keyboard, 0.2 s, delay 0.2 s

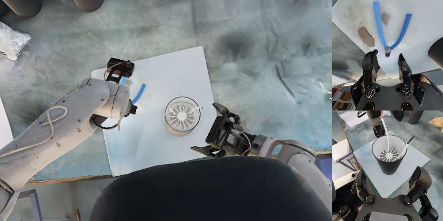R 91 883 97, -80 43 41, 46 0 89, 121. L -128 974 160, 3 100 9, 97 -1 -24, 52. Camera 1015, 0 99 15, 100 0 0

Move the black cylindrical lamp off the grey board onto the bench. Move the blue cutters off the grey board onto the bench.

R> a12 f4 w6 L> a1 f5 x2
